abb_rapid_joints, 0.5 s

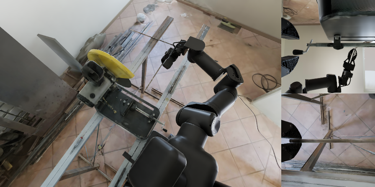R joints 39 -59 -45 -88 26 -23 64, 315 -646 74, 34 -6 -94, 94 1 34, 8. L joints 0 48 -66 -126 100 18 -5, 84 -131 104, 0 -100 -9, 0 -9 100, 36. Camera 134 -17 1025, 19 -31 -93, -85 -53 0
T_ROB_R: MoveAbsJ [39.3,-59.0,-44.8,-87.9,26.5,-22.8,64.4], vmax, fine, tool0;
T_ROB_R: g_MoveTo 8.3;
T_ROB_L: MoveAbsJ [-0.3,48.1,-66.3,-126.0,99.6,18.3,-5.4], vmax, fine, tool0;
T_ROB_L: g_MoveTo 35.5;

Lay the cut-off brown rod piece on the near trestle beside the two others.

T_ROB_R: MoveAbsJ [38.6,-63.1,-46.7,-61.3,28.8,-46.4,61.3], vmax, fine, tool0;
T_ROB_R: g_MoveTo 0.0;
T_ROB_L: g_MoveTo 36.4;
